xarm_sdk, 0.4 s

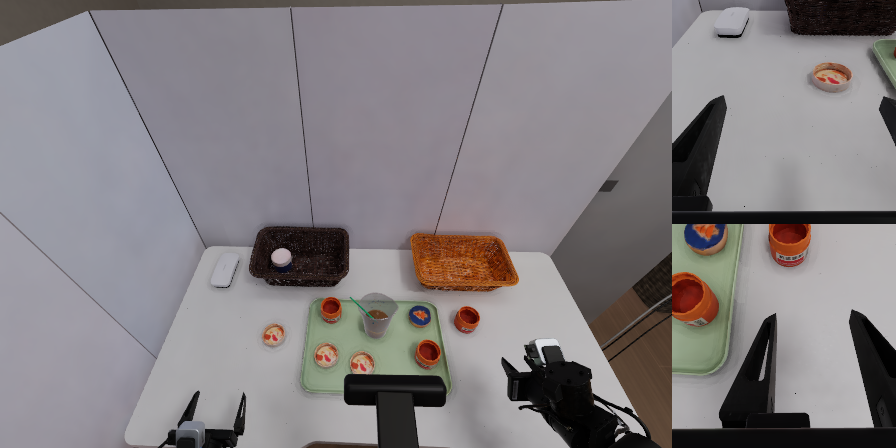R 201 -296 172, 81 4 -58, 7 -100 3, 45. L 127 332 118, 100 0 -9, 1 -100 1, 97. Camera -76 57 858, 70 4 -71, 4 -100 -2
right.set_servo_cartesian([201.2, -295.8, 172.1, 176.6, -54.6, 6.7])
right.set_gripper_position(393)
left.set_servo_cartesian([127.3, 331.5, 118.2, 174.8, -84.8, 5.5])
left.set_gripper_position(850)

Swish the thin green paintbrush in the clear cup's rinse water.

right.set_servo_cartesian([222.1, -234.2, 171.7, 170.0, -55.7, 20.7])
right.set_gripper_position(384)
